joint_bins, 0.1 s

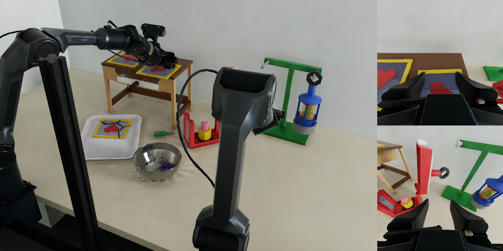R joints 7 102 -51 -40 -26 27, 472 -206 150, 83 33 -45, 39 -92 5, 49. L joints -24 115 -96 39 32 -50, 547 135 215, 79 1 -61, 2 -100 0, 70. Camera -442 -448 706, 75 37 -54, 44 -90 0

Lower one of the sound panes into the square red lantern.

129 127 130 112 123 137 128 128 128 128 128 128 128 180
